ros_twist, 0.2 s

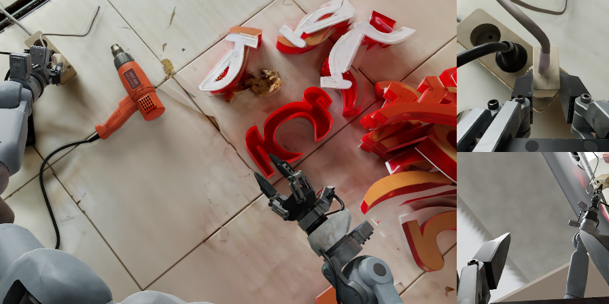R 387 104 359, 35 94 -2, -46 16 -87, 69. L 440 737 75, 62 24 -75, 36 -93 0, 21. Camera 111 34 1451, 24 13 -96, 49 -87 0

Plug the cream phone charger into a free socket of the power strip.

right_twist: {linear: {x: 0.000, y: 0.000, z: 0.000}, angular: {x: 0.00, y: 0.00, z: 0.00}}
right_gripper: {position: 0.070}
left_twist: {linear: {x: 0.002, y: 0.002, z: -0.010}, angular: {x: 0.00, y: 0.00, z: 0.00}}
left_gripper: {position: 0.000}
